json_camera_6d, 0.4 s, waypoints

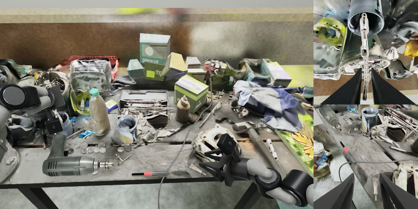R 150 171 689, -76 -2 65, 52 -62 59, 39. L -375 -6 785, -30 10 95, -90 30 -31, 14. Camera 743, 1 -70 -72
{"right": {"position": [0.150, 0.171, 0.689], "rotation": [-0.386, -0.787, -0.482, 0.522, -0.617, 0.589], "gripper": 0.039}, "left": {"position": [-0.375, -0.006, 0.785], "rotation": [0.318, 0.948, 0.003, -0.901, 0.303, -0.311], "gripper": 0.014}}

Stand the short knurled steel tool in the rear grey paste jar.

{"right": {"position": [0.150, 0.171, 0.689], "rotation": [-0.386, -0.787, -0.482, 0.522, -0.617, 0.589], "gripper": 0.041}, "left": {"position": [-0.374, 0.011, 0.795], "rotation": [0.304, 0.951, 0.062, -0.898, 0.308, -0.314], "gripper": 0.000}}
